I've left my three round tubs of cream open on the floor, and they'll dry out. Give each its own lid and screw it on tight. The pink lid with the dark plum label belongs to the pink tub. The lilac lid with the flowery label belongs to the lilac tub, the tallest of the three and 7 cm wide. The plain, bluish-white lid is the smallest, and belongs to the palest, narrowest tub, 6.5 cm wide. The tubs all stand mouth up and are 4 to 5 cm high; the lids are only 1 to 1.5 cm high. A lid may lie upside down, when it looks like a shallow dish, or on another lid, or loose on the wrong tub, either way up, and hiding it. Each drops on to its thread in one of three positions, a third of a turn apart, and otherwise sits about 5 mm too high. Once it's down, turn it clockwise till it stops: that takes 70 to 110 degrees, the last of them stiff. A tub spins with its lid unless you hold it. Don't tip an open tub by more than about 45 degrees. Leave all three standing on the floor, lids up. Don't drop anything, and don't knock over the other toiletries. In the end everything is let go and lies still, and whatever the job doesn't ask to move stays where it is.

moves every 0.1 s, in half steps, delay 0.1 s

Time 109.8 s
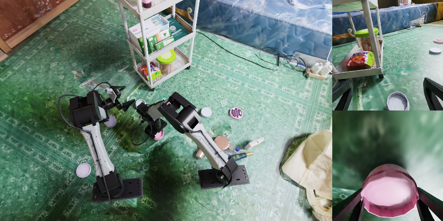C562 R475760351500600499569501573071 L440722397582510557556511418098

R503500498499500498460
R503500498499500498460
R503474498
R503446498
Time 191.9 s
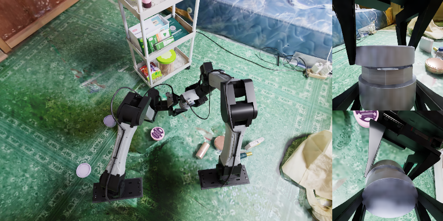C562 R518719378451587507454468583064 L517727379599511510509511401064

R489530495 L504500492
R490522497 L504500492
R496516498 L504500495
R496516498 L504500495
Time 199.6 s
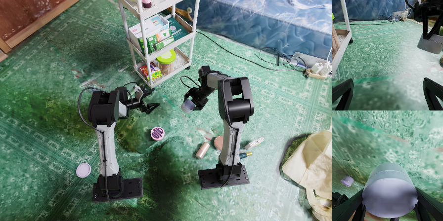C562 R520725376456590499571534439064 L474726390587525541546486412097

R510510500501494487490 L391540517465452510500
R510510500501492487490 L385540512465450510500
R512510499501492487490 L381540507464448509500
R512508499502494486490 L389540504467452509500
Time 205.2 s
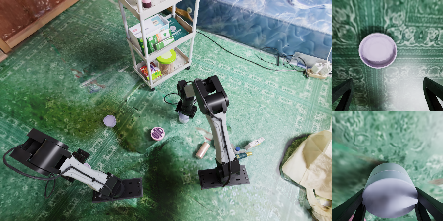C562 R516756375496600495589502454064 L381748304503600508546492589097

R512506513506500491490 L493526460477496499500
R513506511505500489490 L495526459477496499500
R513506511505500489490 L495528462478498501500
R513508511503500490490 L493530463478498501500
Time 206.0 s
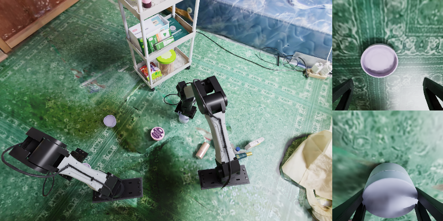C562 R516759376496600496589502454064 L377749305499600508548493587097

R514500509504500492490 L509524454478494496500
R515500507503500490490 L507524455478494496500
R515500507503500490490 L509524454478492496500
R515500507503500490490 L509524454478492496500
R515500507503500490490 L509524454478492496500
R515500507503500490490 L509524454478492496500
R515500507503500490490 L509524454478492496500
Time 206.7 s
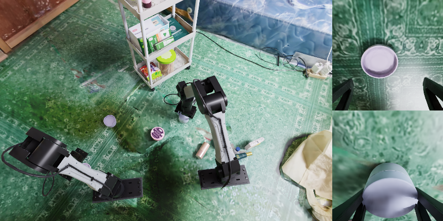C562 R516759376496600497589502454064 L377750305499600508549494587097

R512500506503500493490 L507520458480494497500
R509500506 L503512466484494499500
R505500504 L501506477490494500500
R504500502 L502504482492494499500
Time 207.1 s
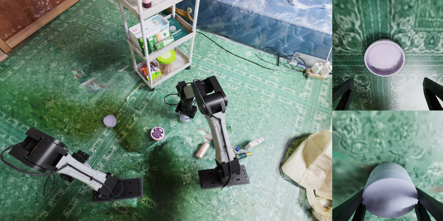C562 R517759377499600498589500454064 L378752302500600502548498587097

R504498502 L503504483493494497500
R502498503 L501504484494496499500
R504498502 L501504484494496499500
R504498502 L503504483494496499500
R504498502 L501504484494496499500
R504498502 L503504483493496497500
R502498503 L503504483494496499500
R504498502 L501504484494496499500
R504498502 L503504483494496499500
R502498503 L503504483494496499500
R502498503 L503504483494496499500
R502498503500500500527 L499516486493496497500
R501498502500500500527 L496528488493496497500
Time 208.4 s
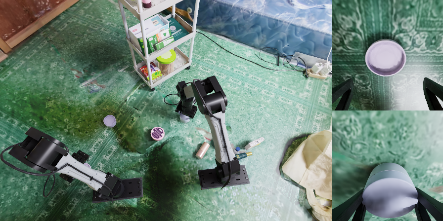C562 R518759377500600498589499454066 L378752302500600501548499588097

R503496500500500500521 L488542494492496499500
R504494499 L480550500493496500500
R504476499 L483548500494496502500
R503458500 L490544497497496502500
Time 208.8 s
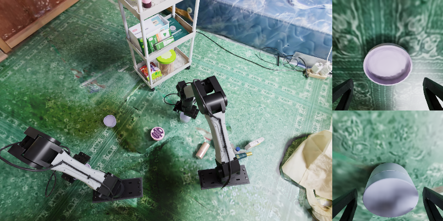C562 R518759377500600498589499454090 L377759302502600499548500588097

R500430507503500500509 L494534495
R494408519508500501509 L496528495
R491408531512502503500 L495520496
R482432543518502504500 L496510501
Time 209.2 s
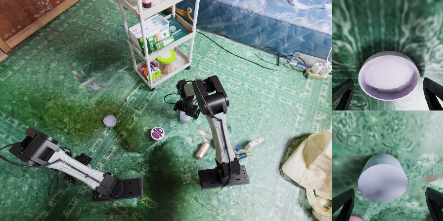C562 R518753375501600494589496454098 L376765302502600498548501588097

R479460542517502503500 L495502504501496502500
R484474529511502502500 L494500502
R481478528511502502500 L494500502
R482486526511502502500 L496500501
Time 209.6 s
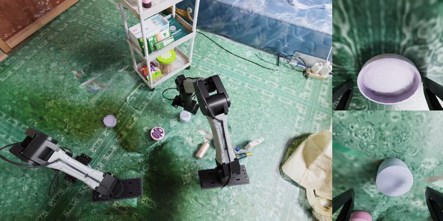C562 R516748380500600500588500453098 L376766302501600498547501588097

R482490526511502502500 L496500501
R484494522508502501500 L496500501
R489496515 L496500501
R491500514503502500500
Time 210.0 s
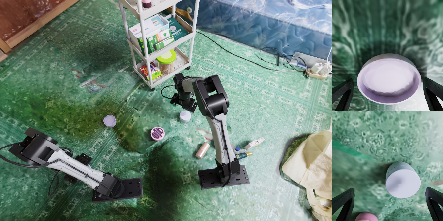C562 R514747384499600505588503453098 L376766302501600498547501588097

R489504513503502500500 L497500500
R488508511503502500500
R490508507
R494506505
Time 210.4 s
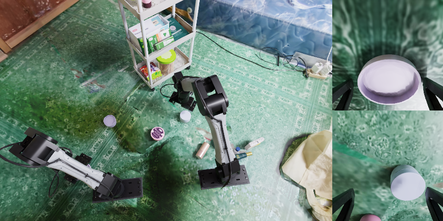C562 R512747386499600507588504452098 L376766302501600499546501589097

R496504501
R497504502
R496504501
R497502502
R496504501
R496504501
R497504500
R497504500
R497504500
R497504500
R497504500
R497504500
hold
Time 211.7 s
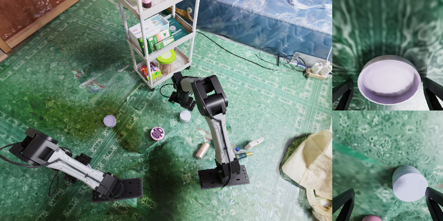C562 R512747386499600507588504452098 L376766302501600499546501589097

hold
hold
hold
L500500500500500500460
L500500500500500500460
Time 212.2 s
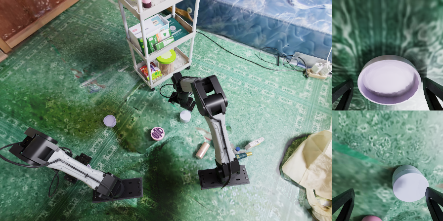C562 R512747386499600507588504452098 L376766302501600499546501589087

L500500500500500500460
L500500500500500500460
L500500500500500500460
L500500500500500500460
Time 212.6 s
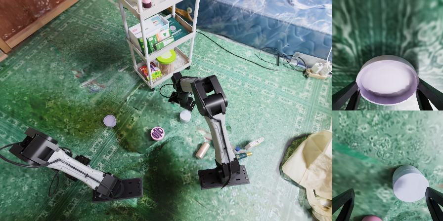C562 R512747386499600507588504452098 L376766302501600499546501589076

R500480500 L500476500
R500460500 L500452500
R501450494498502504500 L496424501
R500442490498504511500 L487404507504500505490
R497436492501506514500 L487408507505500506490
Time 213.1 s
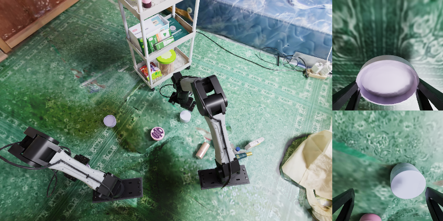C562 R512746385500600504588502452098 L377759302503600498546501589076

R494434482496508522500 L492412516507502507490
R499444464488512528500 L496412525509504506490
R503462460486512525500 L496432525509502506490
R506468461485512523500 L495452555517504507490
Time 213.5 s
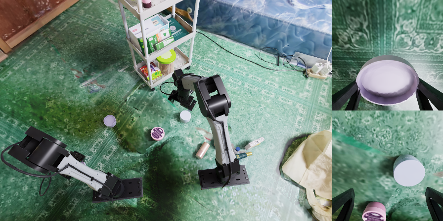C562 R511740383493600503586508449098 L376747303501600499546501589076

R502466462486510525500 L500466579525506507490
R500460458487512527500 L504466598529508506490
R501462470491510521500 L497468578525506507490
R501462470491510521500 L500466579529504506490
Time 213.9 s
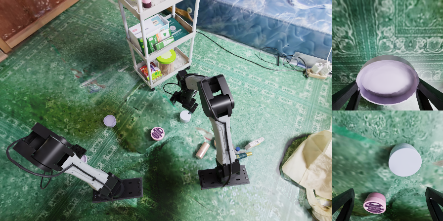C562 R511739378485599496583511445098 L378744311500600506550495586076

R500464466489510523500 L503466586531506505490
R502462459486512525500 L512464602535508504490
R502464469491510521500 L512468578528506502490
R499464471491510521500 L516466577527506500490
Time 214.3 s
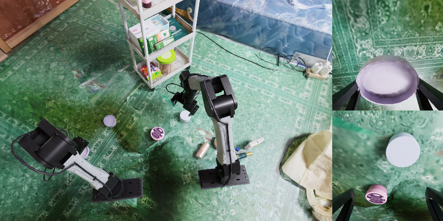C562 R511737375477597492580514441098 L379742323498598518554486583076

R498462467490512524500 L523464582530508501490
R499460461487514527500 L532462598534512500490
R499464468489512523500 L524466574528508497490
R498464470489512523500 L534468567525510494490
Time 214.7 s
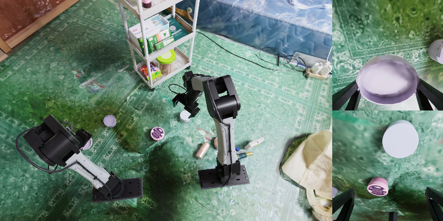C562 R511735371470595489576517437098 L383740334499596530557476578076

R495462466490512524500 L538466573528510494490
R497460462487512527500 L549464588533514494490
R499462471491510521500 L541470564524510492490
R497462472492510523500 L548472556523512491490
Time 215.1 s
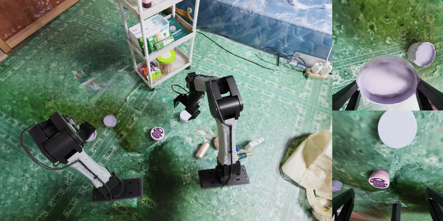C562 R510734368462591485572519433098 L388738345502591541561467572076

R495462466490512524500 L553472560525514490490
R496460464488514528500 L568472570528518487490
R497462472492512523500 L558480547521514488490
R496462474492512523500 L564484540518514484490
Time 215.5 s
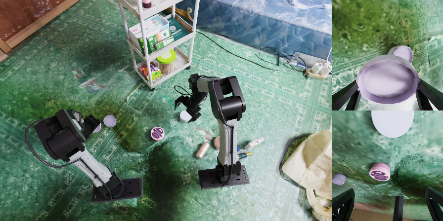C562 R510732364454587483567521429098 L394735356506585552565457562076

R494462472490512524500 L573486539519516482490
R495460469490514527500 L585484549522520482490
R497464475492512523500 L569492531514516482490
R497462475492512523500 L575496525510516480490
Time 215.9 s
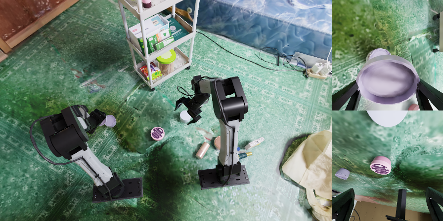C562 R510730361447583481562522425098 L402731364514578561568448552076

R494460475492514526500 L580496526513518481490
R493458470491516529500 L593492534516522478490
R495462476493512525500 L575498518510518480490
R495460479493512525500 L577498511509518479490
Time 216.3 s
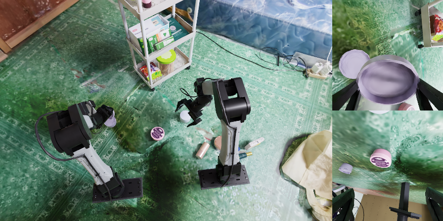C562 R509728358440577479557522421098 L412730371523571566569440541076

R495460479492514526500 L584494513512522479490
R496458474491516529500 L602492518514526478490
R496462478493514525500 L579496507506522481490
R495460479493514525500 L579496500505522479490
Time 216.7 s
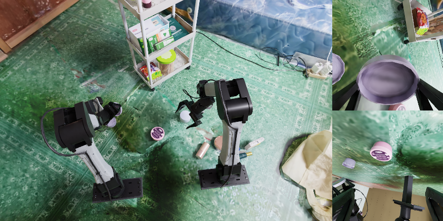C562 R509727355434572478551522417098 L423728375534564569568433529076

R493458480494514526500 L583492502508524480490
R495458476491516529500 L601490503511528477490
R495462484495514524500 L578496495506522481490
R495460484496514525500 L577498486503522480490
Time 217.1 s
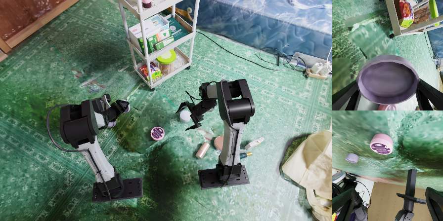C562 R508725352427565479545522413098 L435726378546556569566426516076

R496458481494514526500 L582494487505524479490
R498456480492516530500 L598492486506530478490
R498456480491518531500 L605492478505534476490
R498454480491518531500 L603492472505534476490
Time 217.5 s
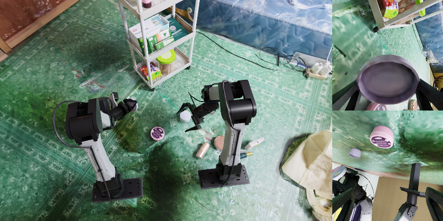C562 R508723350421558480538522410098 L446724379557548566561421505076

R496454481493518532500 L601492469504534478490
R497452482493518532500 L599492463501534477490
R497452482492520533500 L597492457501536477490
R498454484493520532500 L593492455501534477490
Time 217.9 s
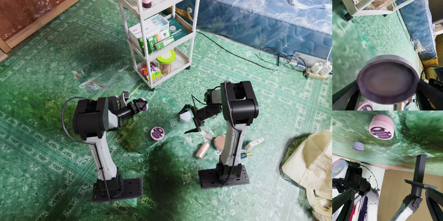C562 R508721347414549483530521407098 L461722377571539559553416490076

R499456488495518531500 L591494449499536478490
R499456491494516529500 L589494443498536480490
R500458493497516527500 L584492442499536481490
R498470504501512522500 L578494444498536484490
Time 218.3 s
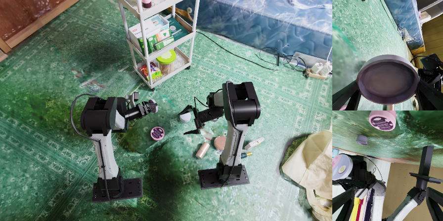C562 R508719346409540487522520404098 L475720372583529548543412478076

R498476511505508516500 L567496446498532487490
R497480517507506513500 L558496453499528488490
R497484517505506511500 L545496460500524490490
R497488520507504510500 L535504477503518493490
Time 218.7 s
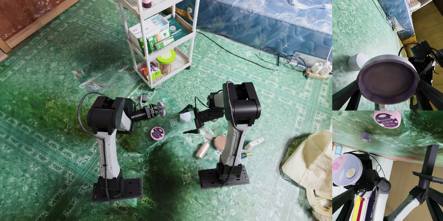C562 R507718348408537490519523405098 L485718367590523536534411471076

R495490521506504508500 L527506490505514496490
R495492521506502508500 L524506500509512499490
R496492518503502508500 L522498506512510499490
R495492511501502509500 L518496504512510499490
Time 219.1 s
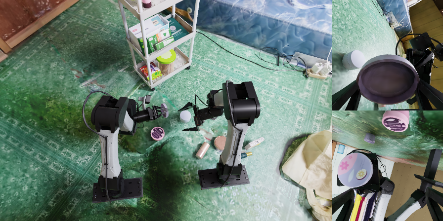C562 R507719351408538493519527406098 L488720366592521532532411468076

R494492509503502508500 L518498504513508501490
R493492510503502508500 L517500507516508501490
R492494513503500508500 L519500509518508502490
R493492507502500506500 L515502507516506501490
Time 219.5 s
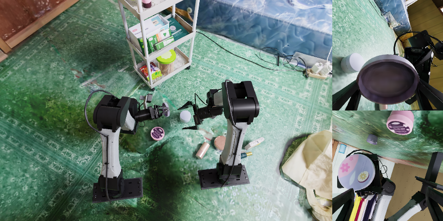C562 R507720354408538494518530406098 L490720367593520532531412464076

R495490504500500507500 L511500505511506502490
R496488498500500507500 L508500501508504501490
R496488498500500507500 L508498501508504501490
R496488498500500507500 L507500500506504501490
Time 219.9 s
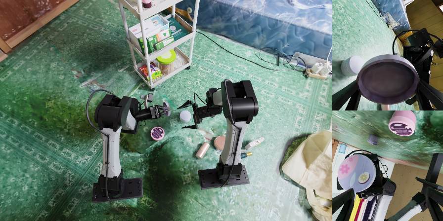C562 R507720355408538494518531407098 L491720368593519531531413461076

R498488497500500507500 L507500500506504501490
R496488495500500507500 L507500500506504501490
R498488497500500507500 L507500500506504501490
R496490495500500507500 L507500500506504501490
R496490498500500507500 L504498499506504501490
R496488495500500507500
R496488495500500507500
R496488495500500507500
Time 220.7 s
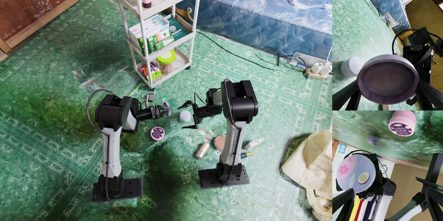C562 R507721355408538494518531407098 L492720368593519531531414459076

R496488495500500507500
R496488495500500507500
R496488495500500507500
R496488495500500507500
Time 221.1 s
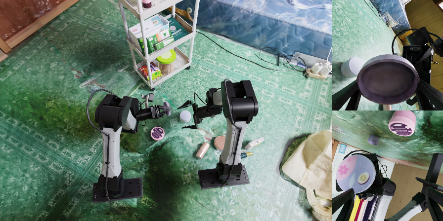C562 R507721355408538494518531407098 L492720368593519531531414458076

R498490497500500507500
R498492497
R499494498
R500496497
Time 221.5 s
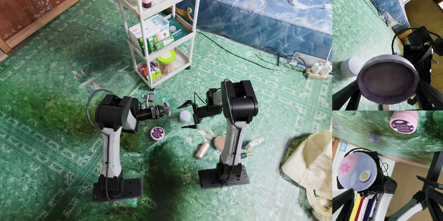C562 R506720355407536495517531407098 L492720368594519530530414459076

hold
hold
hold
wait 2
R495506494499502498500
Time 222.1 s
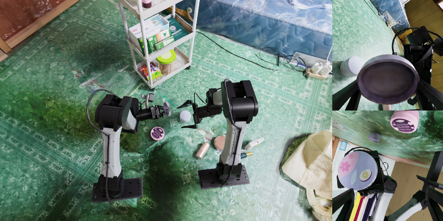C562 R506719355407535495517532407098 L492720368594519530530414459076

R491516491
R484518492495502496500
R479518498494504495500
R476508518499506496500
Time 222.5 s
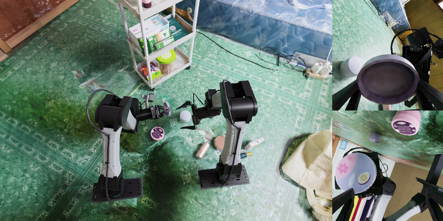C562 R504721355407535496518536408098 L492720368594519530530414459076

R476500532499506496500
R477494544502508496500
R476490552506508495500
R482492543504508495500
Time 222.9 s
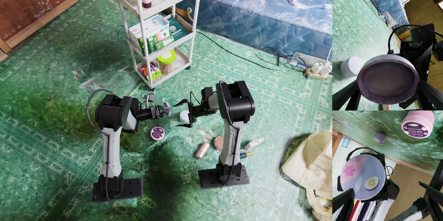C562 R500721360406535499516542411098 L492720368594519530530414459076

R482494540502508496500
R483494542503508498500
R482496543503508498500
R488500531499506496500
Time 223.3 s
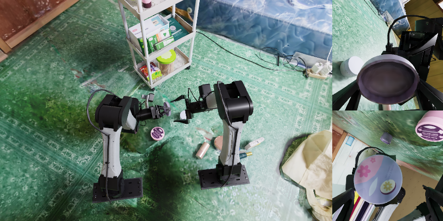C562 R497719365406533503514548414098 L492720368594519530530414459076

R486508522496504495500
R484512519496502495500
R481514518
R483512517499500496500
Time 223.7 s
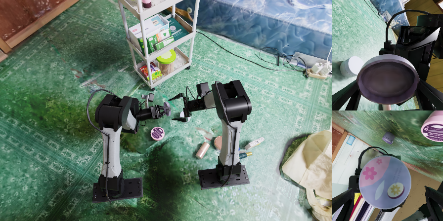C562 R495718367406533503515548414098 L492720368594519530530414459076

R485512516
R485512516499500496500
R485514516
R489510515
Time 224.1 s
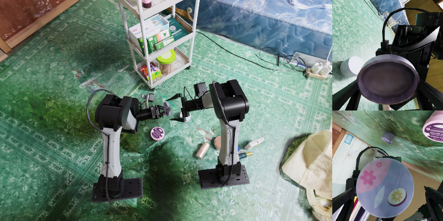C562 R492719367406533501516548414098 L492720368594519530530414459076

R493508515499502496500
R497508517501504494500
R499508516501504494500
R499508513498504494500
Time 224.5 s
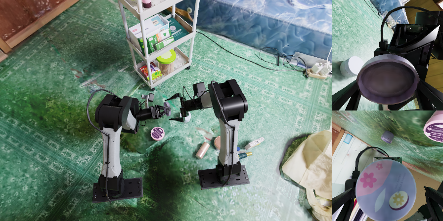C562 R491720367406533500517548414098 L492720368594519530530414459076

R499508513499504496500
R498508514499504496500
R498508514499504496500
R498508514501504494500
R498508514499502496500
R498508514
R498508514
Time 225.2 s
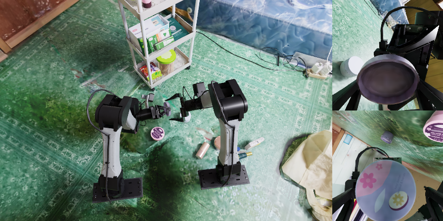C562 R491720367406533500517548414098 L492720368594519530530414459076

R499508513
R498506511
R500506510
R499506508
